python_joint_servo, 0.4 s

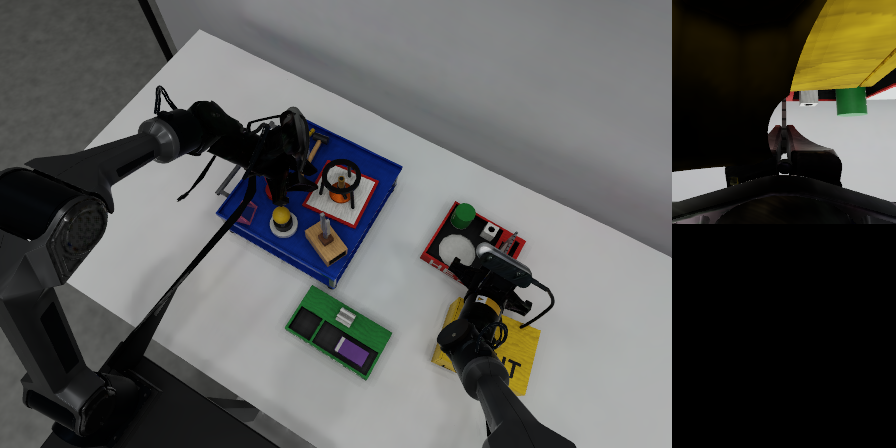R joints 23 137 -72 50 -37 -27, 530 -128 89, 88 -5 -47, 6 100 0, 4. L joints 7 120 -80 -51 47 96, 468 236 159, 38 -55 -75, 81 58 -1, 26. Camera 167 1 835, 34 20 -92, 52 -86 0
right.servo_j([0.406, 2.389, -1.261, 0.871, -0.642, -0.463])
right.gripper.move(0.004)
left.servo_j([0.117, 2.089, -1.401, -0.894, 0.828, 1.675])
left.gripper.move(0.026)

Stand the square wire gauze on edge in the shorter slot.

right.servo_j([0.392, 2.392, -1.291, 0.914, -0.601, -0.514])
right.gripper.move(0.000)
